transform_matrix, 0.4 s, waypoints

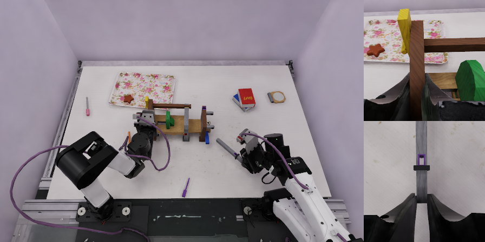R 169 -226 76, 49 43 -76, 66 -75 -1, 13. L 347 146 124, 100 -5 2, -5 -100 0, 14. Camera -189 24 952, 53 -1 -85, 0 -100 0
right matrix: 0.576 0.656 0.488 0.169 0.495 -0.755 0.430 -0.226 0.650 -0.006 -0.760 0.076; gripper: 0.013
left matrix: -0.019 -0.052 0.998 0.347 0.000 -0.999 -0.052 0.146 1.000 -0.001 0.019 0.124; gripper: 0.014

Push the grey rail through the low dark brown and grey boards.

right matrix: 0.718 0.545 0.433 0.176 0.450 -0.838 0.309 -0.262 0.531 -0.027 -0.847 0.138; gripper: 0.000
left matrix: -0.019 -0.053 0.998 0.346 0.001 -0.999 -0.053 0.146 1.000 0.000 0.019 0.124; gripper: 0.000
